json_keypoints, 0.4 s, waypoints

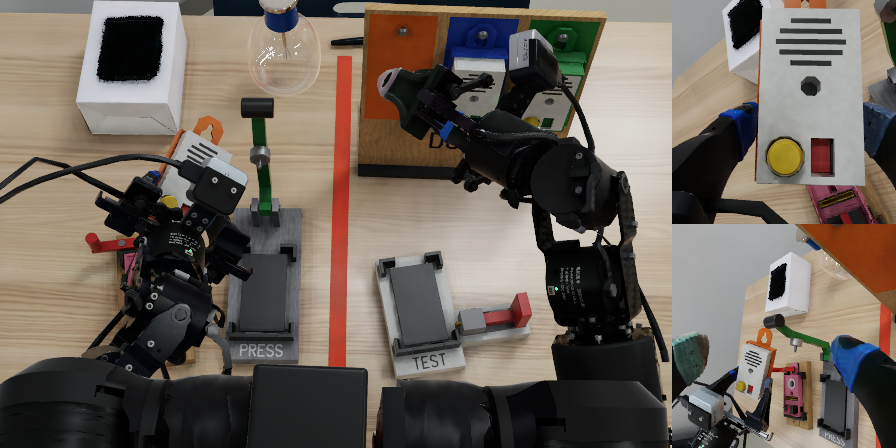R 365 -69 297, 67 63 -40, 9 -60 -80, 79. L 319 160 180, 84 10 -53, -24 -82 -53, 60. Camera -99 -8 1012, 42 1 -91, 2 -100 0
{"right": {"points": [284.3, -144.7, 345.1, 360.3, -39.7, 337.0, 368.8, -98.8, 257.9]}, "left": {"points": [218.4, 147.6, 243.6, 310.0, 127.2, 158.9, 328.8, 192.3, 201.2]}}

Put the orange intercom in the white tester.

{"right": {"points": [299.8, -122.7, 342.0, 372.8, -15.1, 340.6, 375.3, -64.5, 253.6]}, "left": {"points": [248.9, 149.7, 264.7, 363.9, 142.3, 226.0, 369.5, 163.1, 258.4]}}
